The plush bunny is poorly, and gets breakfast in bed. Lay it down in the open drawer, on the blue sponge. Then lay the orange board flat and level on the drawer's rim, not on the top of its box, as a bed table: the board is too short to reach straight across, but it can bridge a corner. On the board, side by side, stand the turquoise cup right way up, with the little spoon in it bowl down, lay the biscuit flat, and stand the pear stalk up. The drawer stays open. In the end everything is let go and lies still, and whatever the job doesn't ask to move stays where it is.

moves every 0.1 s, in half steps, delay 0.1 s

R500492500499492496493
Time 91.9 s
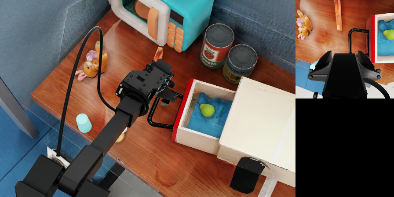C566 R501691338496596528409485539053

R498486500499482492493
R508480499496472489500
R517476495496466487500
R522480496496464487500
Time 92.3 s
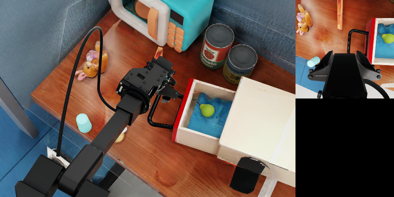C566 R502689338496597526404490525047

R526482495493464485500
R528486495493464485500
R526488495493462485500
R527490493493464485500
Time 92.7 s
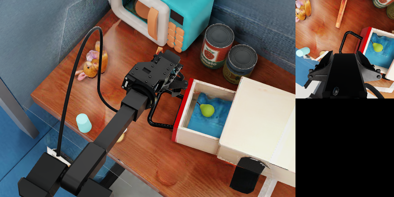C566 R507686337499598522400500499047

R530490495493464485500
R529494493493464485500
R530496495493464485500
R531498494493464485500
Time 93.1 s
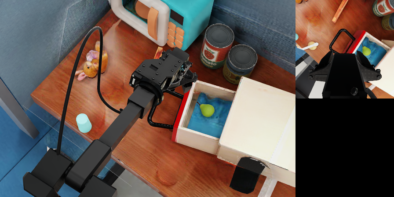C566 R513685337504598519404509473047

R530498495493462485500
R533502494493464485500
R536504496494466487500
R548520493496474491500
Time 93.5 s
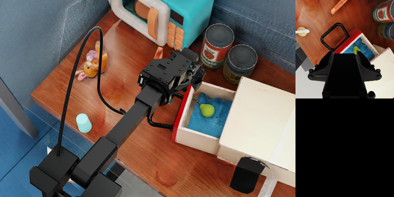C566 R518685336507598516414514451047

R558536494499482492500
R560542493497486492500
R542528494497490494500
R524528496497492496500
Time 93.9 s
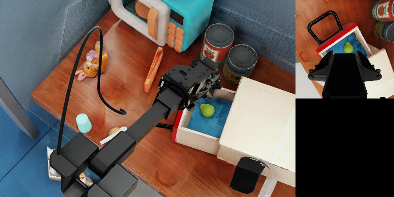C566 R529693335509598515422517440047

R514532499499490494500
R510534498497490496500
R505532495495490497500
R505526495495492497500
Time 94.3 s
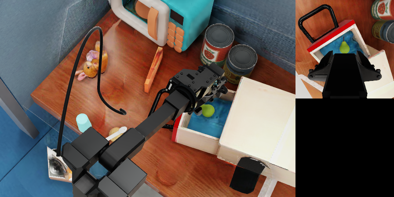C566 R531697336511598517425519437047

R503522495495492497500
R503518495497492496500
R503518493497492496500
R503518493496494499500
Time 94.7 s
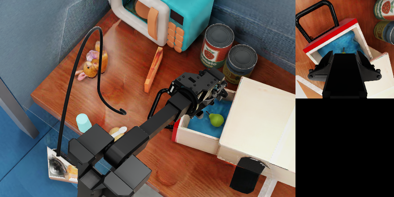C566 R532701336512598517427520434047

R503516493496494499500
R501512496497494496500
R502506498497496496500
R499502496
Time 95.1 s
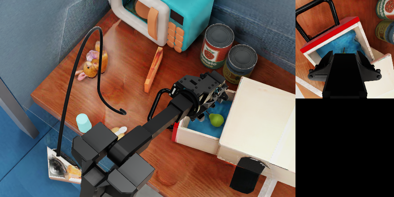C566 R533703335512598516428520433047

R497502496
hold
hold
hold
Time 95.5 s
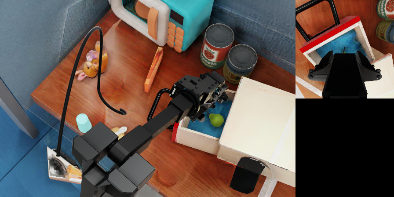C566 R533704335512598515429520433047

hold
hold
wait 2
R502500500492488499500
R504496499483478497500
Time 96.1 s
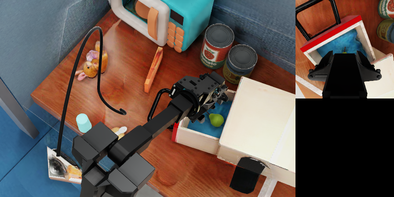C566 R533704334513598514430519431047

R508496501477474496500
R509496504475472496500
R507498505475472496500
R509498504477472496500
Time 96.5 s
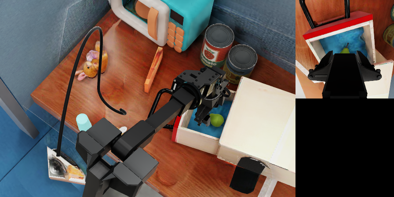C566 R535704333514599499445507417047

R509498504477472496500
R507498503475472496500
R507500503475472496500
R507502505477472496500
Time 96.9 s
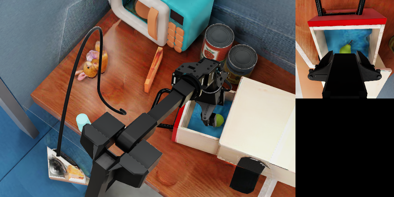C566 R537703332519597482466489406047

R503502506487484498500
R499502506
R499498506
R501498506
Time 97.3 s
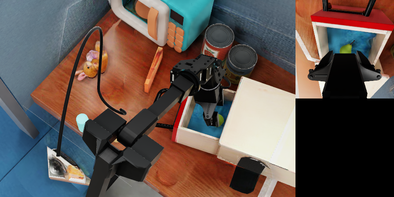C566 R537704332520595478473484405047

R501498506
R501496506
R499498504
hold
hold
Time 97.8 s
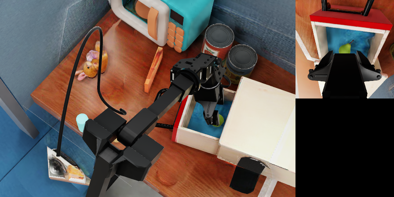C566 R537704332521595478473484405047

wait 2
R505518495
R510536488
R510542488
R508536486
R508526486
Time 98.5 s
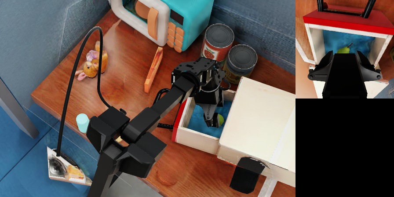C566 R538708332521595478474484405047

R506520489
R504514491498502500494
R503508493498500500494
R503504493500500500487
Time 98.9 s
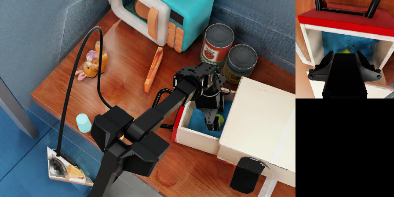C566 R539711331521595478475483405043

R503504493500502500487
R501504494500502498487
R501504494500502498487
R501504496500502500487
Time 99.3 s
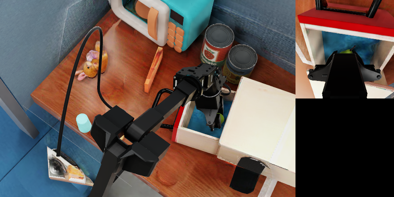C566 R539712331521595478475483405025

R502502498500500500488
R502500498500502500489
R500502500500500500494
R500500500500500500494
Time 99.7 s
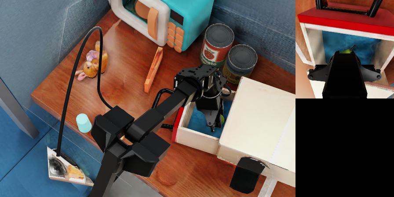C566 R539712331521595478474483405019

R489492504500500500494
R479484508500500500504
R483456509
R491428508
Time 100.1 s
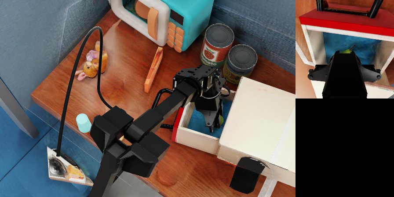C566 R538711330521595476473482405019

R496408509
R500398510506498499500
R498434511506498499500
R497472509
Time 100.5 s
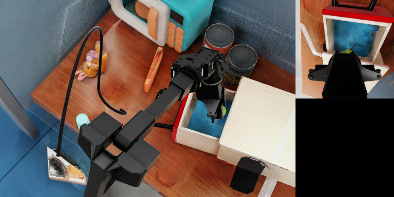C566 R537696330521595476473482405019

R497492505
R495494507
R495496507
R495496505
R497496505
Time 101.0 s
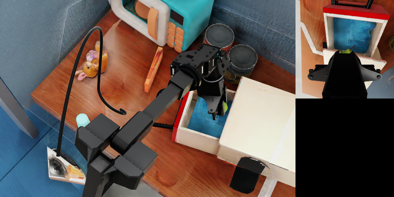C566 R537694331521595477473483405019

R497496505
hold
hold
hold
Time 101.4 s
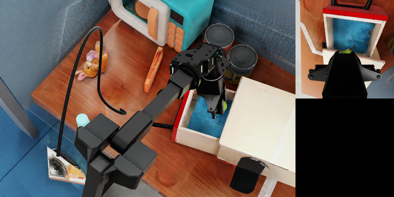C566 R537693331521595477474483405019

hold
R484492477500490500500
R465484455500480498500
R499466441500472498500
R542450440502466500500
R571472465504474497500
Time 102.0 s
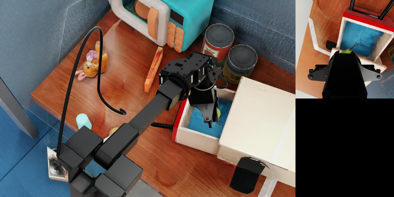C566 R534689325524595481494482402019

R579500490502484498500
R575516511502484498500
R552518509500490500500
R536526506500494500500
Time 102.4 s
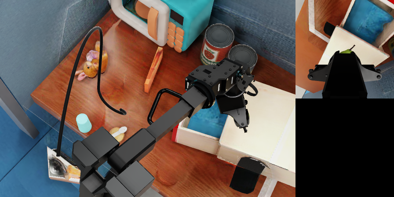C566 R547687323528595486509482402019

R528532507500494500500
R522536508500494500500
R518530507500494500500
R517524503
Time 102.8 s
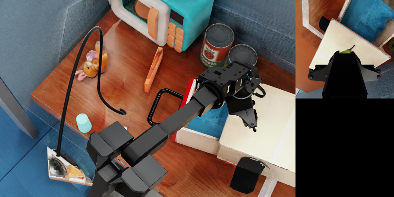C566 R552693325528595487515482403019

R515518503502498500500
R514516501
R513516502502498498500
R510510500
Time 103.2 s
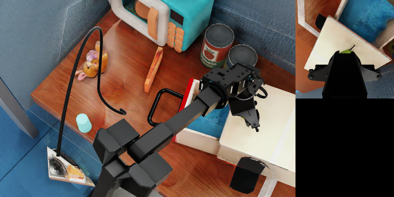C566 R554696326528595488517483403019

R508512497
R505516493498502500500
R503514493
R505508495500502500524
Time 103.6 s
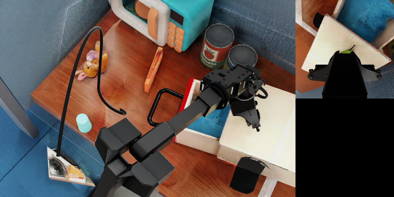C566 R554697327529595489518483403019

R505506495500502500524
R505506495500502498515
R503506493
R505506493
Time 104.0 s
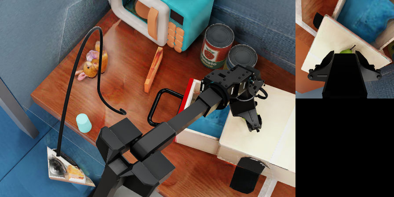C566 R554697327529595489518483403042

R503506495
R501504496
hold
hold
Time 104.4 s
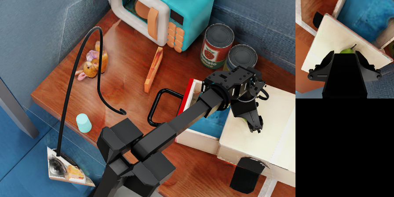C566 R555698327529595489517483403042

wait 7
R496476503
R491452508500498500500
R466454516501494504512
R447454530505490503512
R439464533503488506506
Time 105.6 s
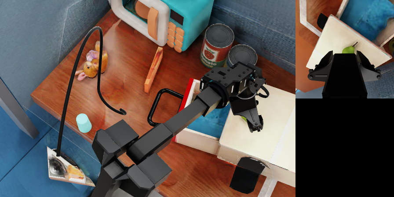C566 R551691328529595489518483403052

R431486535501486508500
R427500536501488508500
R424506538501486508500
R445502530503490506500
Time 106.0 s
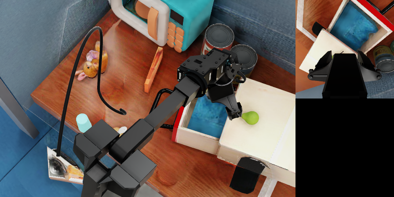C566 R540690333525596490526484405053

R444504528503490506500
R434508530501488508500
R427510536501488508500
R445506530503490506500
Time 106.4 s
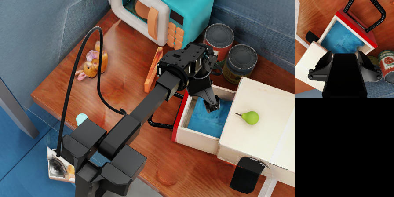C566 R528693338521597491533485407053

R444508528501488506500
R436512530501488506500
R427516534501488508500
R442510527501490506500
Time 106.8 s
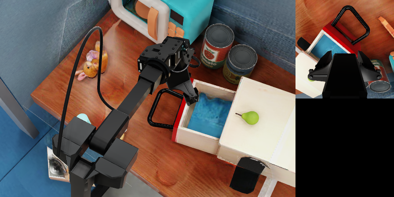C566 R517695344519598493539486409053

R444512526501488506500
R434516530501488508500
R425520534502488510500
R441518525501490506500
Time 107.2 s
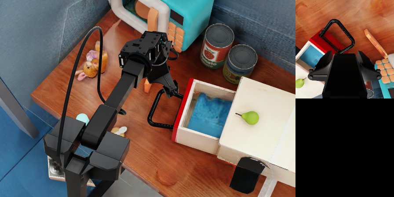C566 R508697348516599495544489411053

R443516524501490506500
R436518530501488508500
R427522534499486508500
R442514527501490506500
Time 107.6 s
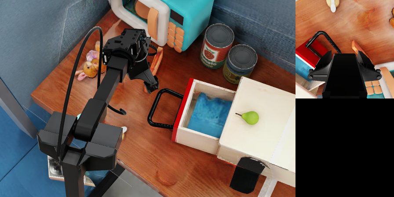C566 R496702353512599495551490415053

R444514528503490506500
R437516534503490508500
R427522536502488510500
R444514526501490506500
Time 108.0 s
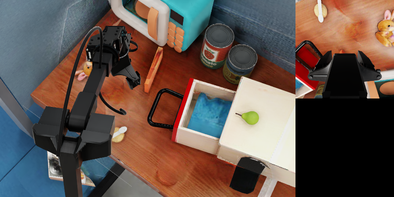C566 R485706358508600496557492418053

R446516526501490506500
R437520532503488508500
R431522533503488508500
R441518525501490506500
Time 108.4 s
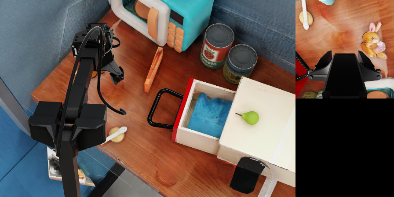C566 R475710363505600497562494422053

R453516521501492506500
R461518519501492506500
R464518517501494506500
R468516514501494506500
